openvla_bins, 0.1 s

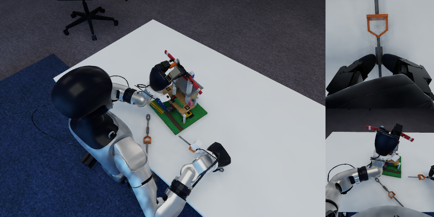R 170 189 780, -19 37 91, 71 -59 39, 10, tips -12 75 127, -11 93 124, -49 43 59. L 72 -140 772, 85 -44 28, 23 -17 -96, 22, tips 7 66 126, 8 96 132, 46 40 57. Camera 794, 0 -58 -81

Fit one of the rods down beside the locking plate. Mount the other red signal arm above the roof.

126 119 124 127 134 115 0 128 128 128 128 128 128 128 128 128 121 133 126 123 124 132 78 128 128 128 128 128 128 128 128 128
